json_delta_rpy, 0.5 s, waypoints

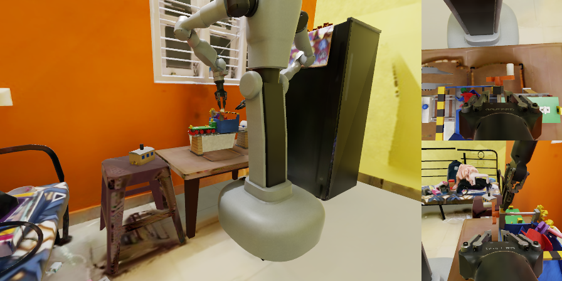R 286 -49 326, 4 91 -42, 100 -5 -1, 20. L 321 59 333, -24 2 -97, 5 100 1, 31. Camera -814 885 450, 81 -53 -25, -54 -84 1

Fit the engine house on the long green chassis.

{"right": {"position": {"x": 0.1, "y": 0.0, "z": 0.0}, "rotation": {"roll": 0.0, "pitch": -0.1, "yaw": 0.0}}, "left": {"position": {"x": 7.6, "y": -0.5, "z": 30.7}, "grip": 0.32}}
